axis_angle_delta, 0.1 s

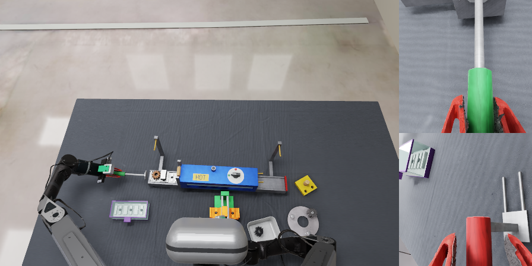R 230 5 65, 42 73 -54, 22 -66 -72, 37. L 494 410 82, 6 -72 -70, -98 8 -16, 18. Camera 62 -3 1261, 48 2 -88, -1 -100 -2

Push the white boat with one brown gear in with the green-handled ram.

right position: -0.3 -0.5 1.0; rotation: -0.99 -0.06 0.13 0.3; gripper: 3.8
left position: 0.0 0.0 0.0; gripper: 0.0
